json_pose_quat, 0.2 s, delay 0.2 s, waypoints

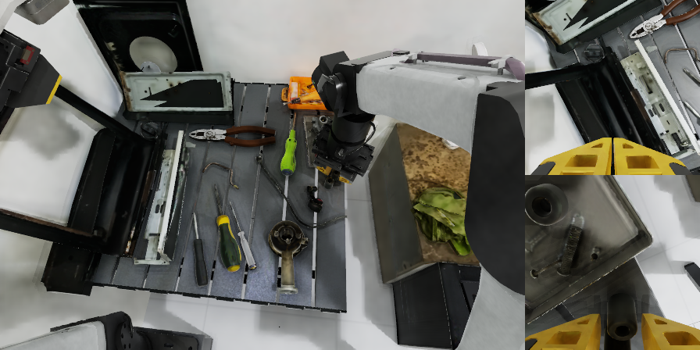R 347 -81 25, -1 0 -100, -43 -90 1, 22. L 281 290 313, 46 -5 -89, -39 -91 -15, 0. Camera 55 2 558, 46 10 -88, 11 -99 -6
{"right": {"position": [0.347, -0.081, 0.025], "rotation": [0.002, 0.975, -0.220, -0.007], "gripper": 0.022}, "left": {"position": [0.281, 0.290, 0.313], "rotation": [0.028, -0.948, 0.214, -0.235], "gripper": 0.000}}

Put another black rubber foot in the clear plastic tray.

{"right": {"position": [0.350, -0.080, 0.026], "rotation": [0.000, 0.975, -0.221, -0.004], "gripper": 0.006}, "left": {"position": [0.281, 0.290, 0.312], "rotation": [0.030, -0.948, 0.216, -0.233]}}
